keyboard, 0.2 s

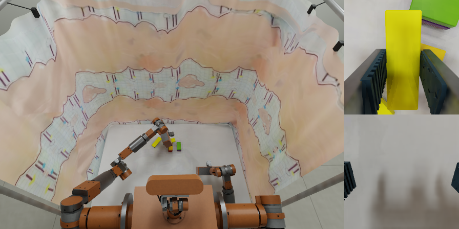R 234 1249 448, -1 93 38, 100 0 2, 87. L -6 1260 656, 25 97 8, 31 0 -95, 28. Camera 1336, 1 82 57, 100 -1 0

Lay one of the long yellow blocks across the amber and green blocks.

L> d22 f4 s12 e11 x28
